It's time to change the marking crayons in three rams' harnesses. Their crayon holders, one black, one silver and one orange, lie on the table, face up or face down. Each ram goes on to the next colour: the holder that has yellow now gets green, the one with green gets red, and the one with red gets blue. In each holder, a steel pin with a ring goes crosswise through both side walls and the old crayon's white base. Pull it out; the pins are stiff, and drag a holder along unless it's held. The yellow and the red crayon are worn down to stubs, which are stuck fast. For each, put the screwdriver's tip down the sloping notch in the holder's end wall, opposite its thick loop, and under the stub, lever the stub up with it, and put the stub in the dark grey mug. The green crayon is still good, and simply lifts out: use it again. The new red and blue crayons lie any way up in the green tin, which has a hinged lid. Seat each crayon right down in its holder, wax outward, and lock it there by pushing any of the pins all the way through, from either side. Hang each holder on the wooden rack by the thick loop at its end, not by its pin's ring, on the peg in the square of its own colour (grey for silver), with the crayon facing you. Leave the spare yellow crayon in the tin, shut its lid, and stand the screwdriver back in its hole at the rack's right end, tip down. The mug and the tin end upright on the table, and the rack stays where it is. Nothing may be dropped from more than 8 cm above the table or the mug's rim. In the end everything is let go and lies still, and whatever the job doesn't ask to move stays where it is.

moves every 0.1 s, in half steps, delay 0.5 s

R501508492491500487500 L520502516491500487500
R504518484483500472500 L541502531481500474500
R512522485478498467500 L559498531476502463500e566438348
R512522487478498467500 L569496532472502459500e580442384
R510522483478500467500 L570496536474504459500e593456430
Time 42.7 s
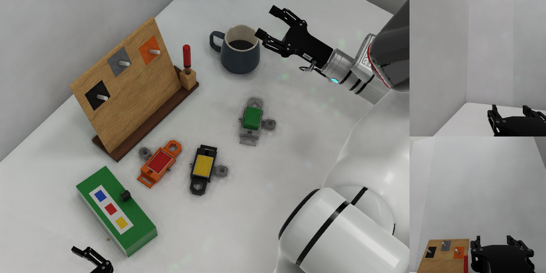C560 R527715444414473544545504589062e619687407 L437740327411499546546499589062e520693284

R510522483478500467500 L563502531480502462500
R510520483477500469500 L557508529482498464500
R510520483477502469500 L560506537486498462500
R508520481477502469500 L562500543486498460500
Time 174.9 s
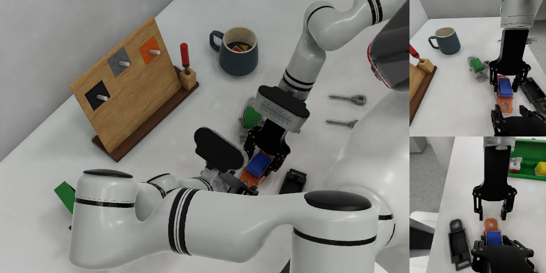C560 R525760386472589465422500562044e598676431 L517759376536582545578500438048e470649316

R507478507
R514458516
R520470522500504496487
R522486521501508494487
R542498523502518486492
R557504531504528482500
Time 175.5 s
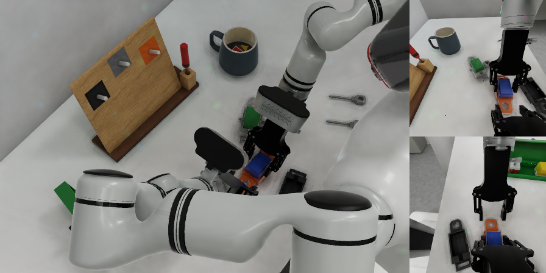C560 R526759386472589465422500562044e599675432 L517759376536582545578500438048e470649316

R564508536506530481500
R565510534504530480500
R565510534506530483500
R565508534506530483500
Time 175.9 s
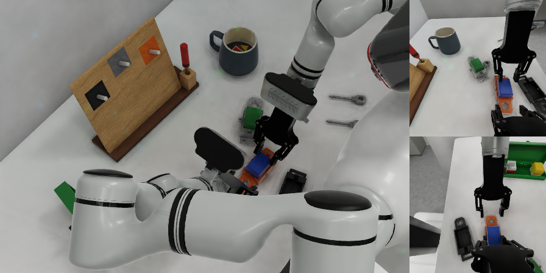C560 R531754389474591467427504568032e603673435 L517759376536582545578500438048e470649316

R567508532506530483500
R565508534508532483500
R565508534508532485500
R565508534508530485500
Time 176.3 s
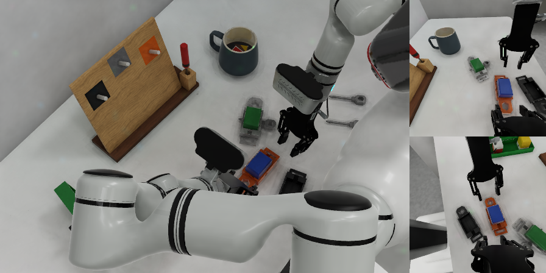C560 R544756396480595476447510584032e610673435 L517759376536582545578500438048e470649316

R566508536510532485500
R563506533510532487500
R540504519507518493500
R534504518507516493500
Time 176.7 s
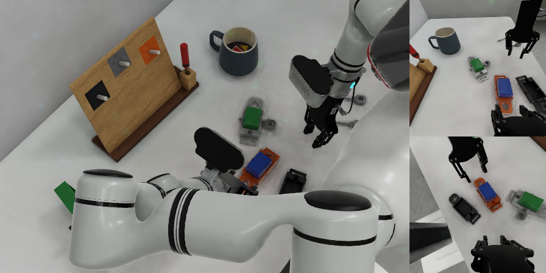C560 R557758402487598484469512594032e618674433 L517759376536582545578500438048e470649316

R538504518507520493500
R540504519505518493500
R525502511502510496500
R519502512504510496500
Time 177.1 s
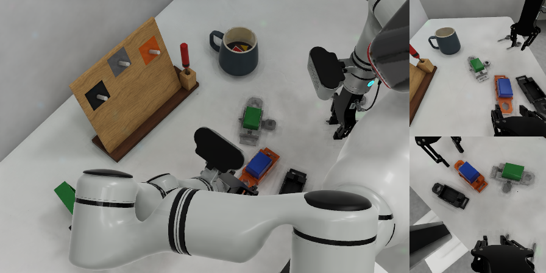C560 R568759408493599491489508599032e625674431 L517759376536582545578500438048e470649316

R519502512504512496500
R521502510502510496500
R517502508502508496500
R515502510504506498500
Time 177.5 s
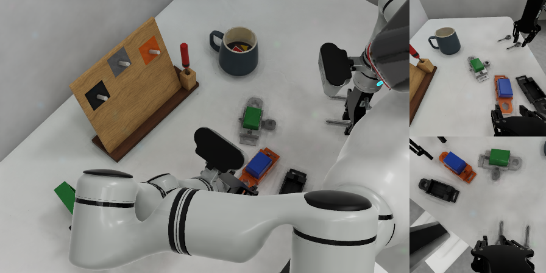C560 R575760411496600495501505600032e630674429 L517759376536582545578500438048e470649316

R513500508502506498500
R513500506502506496500
R513502508502508498500
R508502503
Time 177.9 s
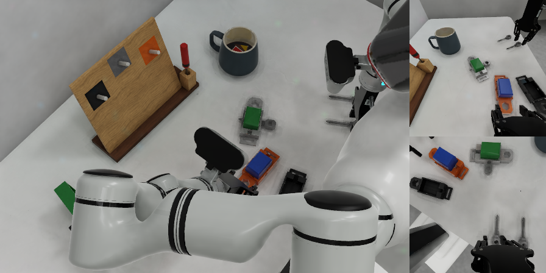C560 R579760413499600498509502600032e632674428 L517759376536582545578500438048e470649316

R504500502
hold
hold
hold
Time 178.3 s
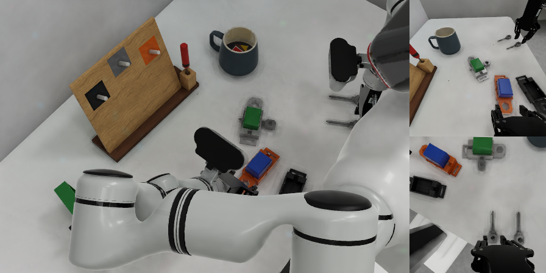C560 R581760414500600500514500599032e633674427 L517759376536582545578500438048e470649316

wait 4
R500516500 L507516507
R500532500 L513532514
R502534496 L519534514
R500528496500502498500 L517528512
R500514496 L511514505
R498504498 L506504501
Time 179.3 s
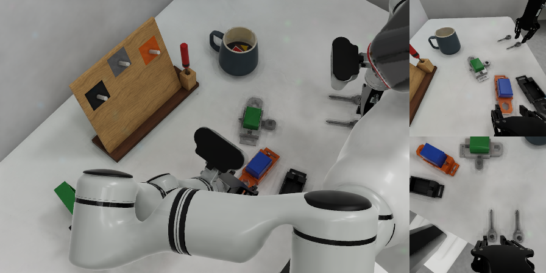C560 R581761415499600500515500599032e634674426 L517760377535582545578501438048e471650317

R498500498500498500477 L502502500500500498473
R500500498500498500477 L500502500500500498473
R500502498500500500486 L500500498500500500483
R500502498500500500490 L500500498500500500490
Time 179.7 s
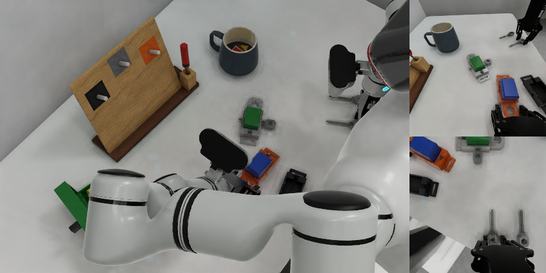C560 R582767415501600500516500599032e634675425 L520765380535582545578501437048e473655319

R500500498500500500490 L500500500500500500490
R500500500500500500490 L500500500500500500490
hold
hold
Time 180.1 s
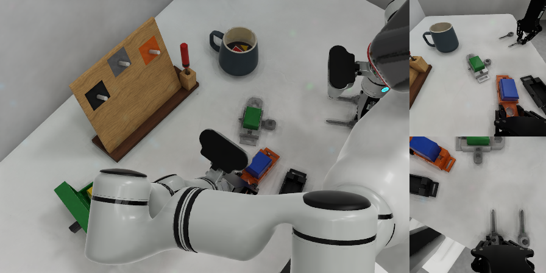C560 R582767415500600500516500599020e633675425 L520766380536582545578500437032e473655319

R500478498 L500476500
R500456498 L500452500
R496460500 L494454513
R494474499500502500490 L490468519
R474484479498510502490 L494468538
R454488459496518504490 L494464556500498500490
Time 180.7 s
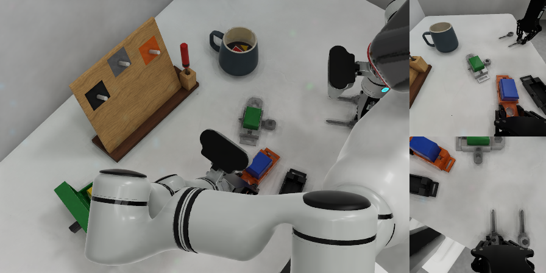C560 R582765414501600500516500599020e633675425 L521764379536582545578500437032e473654319

R464492466495510506490 L497474544
R463492468496510504490 L502490516
R456492461496518502490
R443490449495520506490
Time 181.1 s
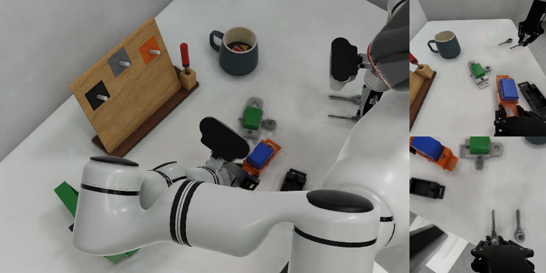C560 R580759412501600500520500598020e631676425 L519756382536582545578499438032e472647321

R445492450495520506490
R448492448494518503490e448518480
R448490448494518503490e445514486
R448490448494516503490
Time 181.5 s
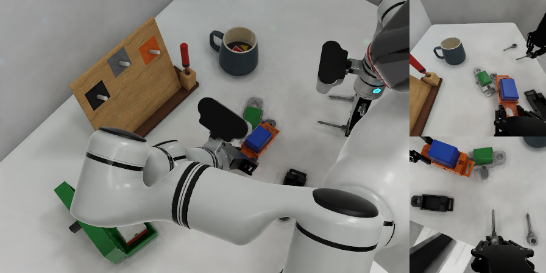C560 R571758404498600496530504595020e625681422 L519753388535582545578500438032e473643326

R450490448494516501490
R455492455494516501490
R467494470496512502490e467496508
R476494477498510502490e469490521
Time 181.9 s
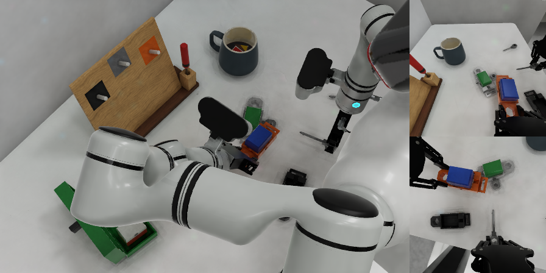C560 R561756394494600493545509589020e615685416 L519753388536582545579500438032e473643326

R478496481498506502490
R480496482498506502490
R480496482498506502490
R483496486498504500490e473488521
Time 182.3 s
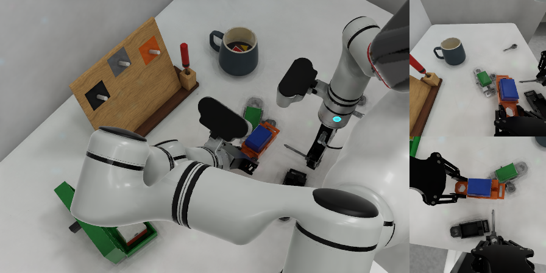C560 R552755384492599489555513582020e606687412 L519753388536582545579500438032e473643326

R491498493e474482533
R492498501500500500490
R492500501
R488498501
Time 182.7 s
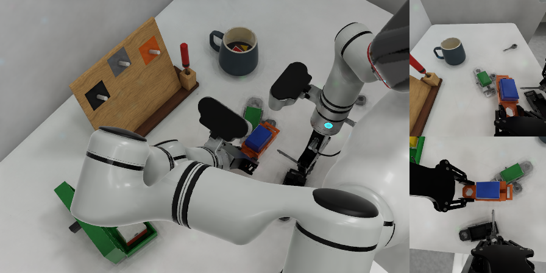C560 R548754381491599489559515580020e601686414 L519753388536582545579500438032e473643326

R488498503e481482528
R489498505e480478536
R495500511
R499500506
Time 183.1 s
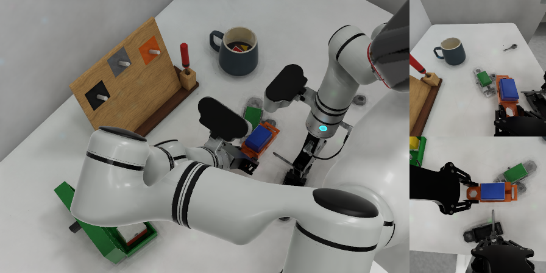C560 R546754380491599488560515578020e597684417 L519753388536582545579500438032e473643326

hold
hold
hold
R500498504500502502490
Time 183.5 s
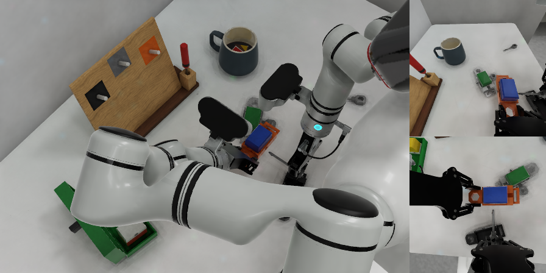C560 R544753380491599488560515578020e595682420 L519753388536582545579500438032e473643326

R497498508
R493500511
R489500511e486484521
R489500509e483480524
R491500511
R493500507
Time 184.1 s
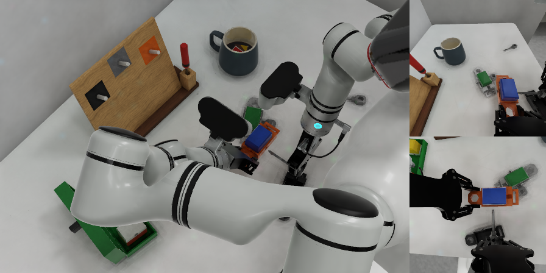C560 R544753381490599488561516578020e594681421 L519753388536582545579500438032e473643326

R496500504
hold
hold
hold
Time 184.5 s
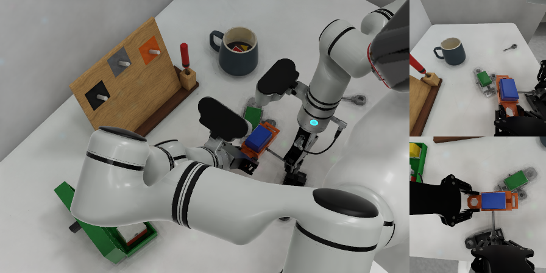C560 R542753382490599488561516578020e593680423 L519753388536582545579500438032e473643326

R493498507
R486498513
R480500516
R476500519e478482516
R476498519e476478517
R475498521
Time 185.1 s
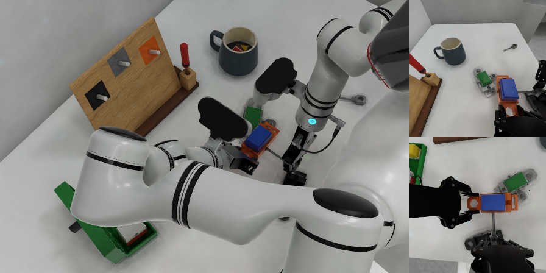C560 R541753383490599488561516578020e592679424 L519753388536582545579500438032e473643326

R482500514
R487500511
R487500511
R489500509
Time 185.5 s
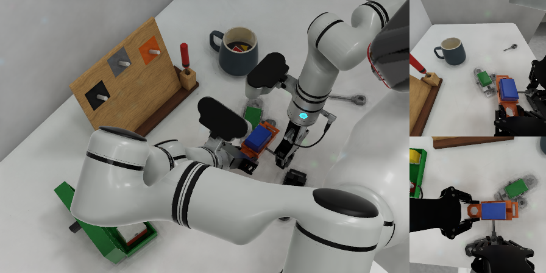C560 R537753386490599488561516578020e590677426 L519753388536582545579500438032e473643326

R491500507e487488509
R487498511e485486510
R486498513
R495500506
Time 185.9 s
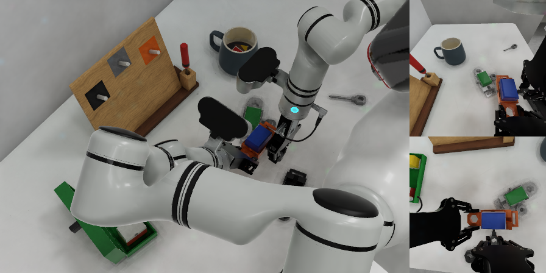C560 R534753389490599488561516578020e587675428 L519753388536582545579500438032e473643326

R500500500
R502500498
hold
hold
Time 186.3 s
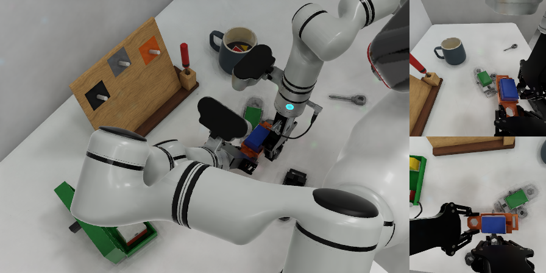C560 R532753390491599487561516578020e586673429 L519753388535582545579500438032e473643326

hold
hold
R500500500500500498517
R500500500500500498517
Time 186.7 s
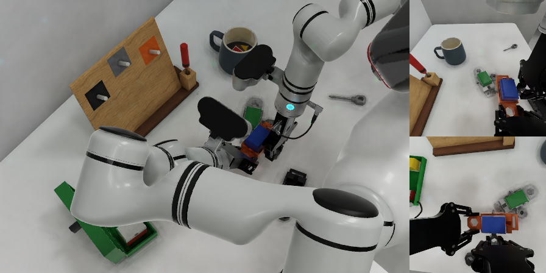C560 R533753389490599487561516578020e586673429 L519753388536582545579500438032e473643326

R500498500500500500512
hold
hold
hold
hold
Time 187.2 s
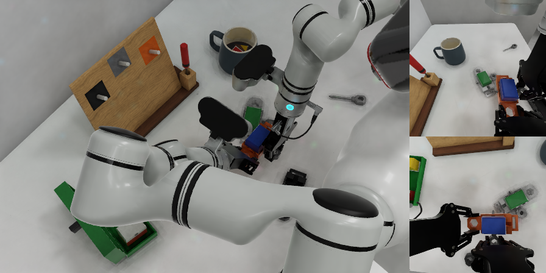C560 R532753390490599488561515578034e586673429 L519753388536582545578500438032e473643326

R504478504
R505456507
R503462508
R507478511
R525490531 L490492501498502516490
R539496551 L482484502499504530490
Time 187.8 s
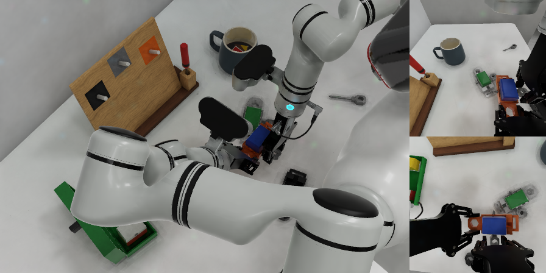C560 R533752390491599488561515577035e586673429 L519753388536582545578500438032e473643326

R530500540 L487484505500502522490
R528498537 L484490500498502520490
R537498544 L483488504497504524490
R542500557 L487484509498506522490
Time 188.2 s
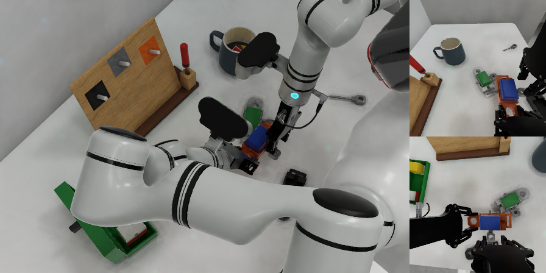C560 R535746393490599488561516578035e588671432 L518753388532584544578503438032e473642327

R542500555 L485486508497506524490
R542500555 L485486508497508526490
R542500553 L489484509498508522490
R540498553 L485482512495510526490
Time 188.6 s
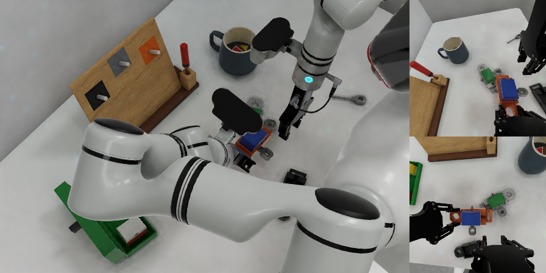C560 R543746402491599488561515578035e597669438 L515750389518589543575516436032e473638328

R542500553 L478482516494514534490
R526500533 L477478524494518534490
R509500511 L477478522492520531490e567448564
L475476529494520532490e572448558
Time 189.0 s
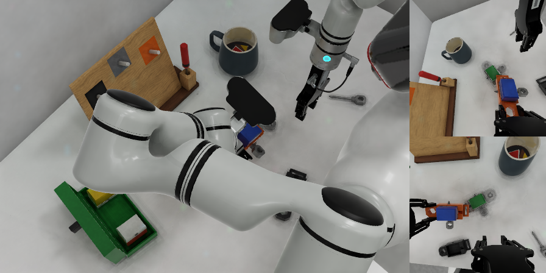C560 R551746413491599488561515578035e609665442 L511747390504591541568527432032e477633335

L478476534495524530490
L476478534493526527490
L474478533491526527490
L476478537491526525490
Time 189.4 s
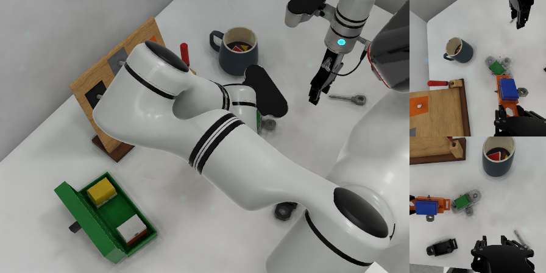C560 R557746420491599488561515578035e617662444 L505743393487592536553537424032e486625346

L475478539494528521490
L475480539494528519490
L473482539492528519490
L475482541492528519490
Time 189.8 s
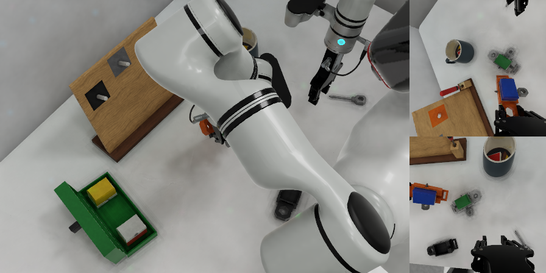C560 R557746420491599488561515578035e617662444 L499739400474590534529541414032e499617354

L473482541494528517490
L473482539494528517490
L469484539492528517490
L471486539492528515490e474518497
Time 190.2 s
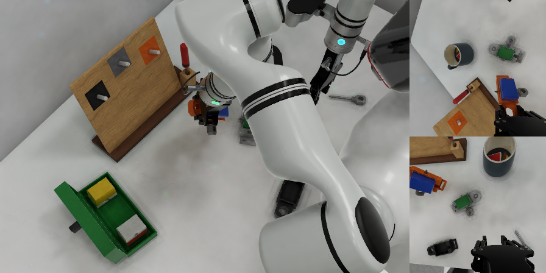C560 R557746420490599488561515578035e617662444 L493735408468588535502538408032e508614358

L469488539492526515490
L470488535492524515490
L477492530495520511490
L483494522495516509490
